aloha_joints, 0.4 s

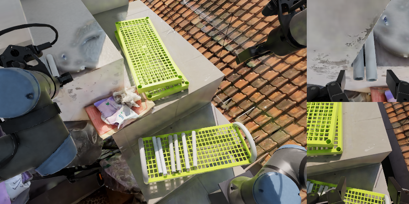R joints -71 -54 -111 -77 82 16, 375 -364 534, 48 1 -88, 0 -100 -1, 61. L joints -83 -72 -118 -35 92 -4, 522 250 495, 70 12 -71, 19 -98 2, 62. Camera 98 57 911, 51 -18 -84, -35 -94 -1
[-1.443, -1.250, -2.062, -0.611, 1.600, -0.071, 0.71, -1.245, -0.945, -1.938, -1.351, 1.427, 0.282, 0.70]

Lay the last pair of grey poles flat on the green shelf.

[-1.444, -1.283, -2.078, -0.564, 1.600, -0.071, 0.71, -1.245, -0.945, -1.938, -1.351, 1.427, 0.282, 0.70]
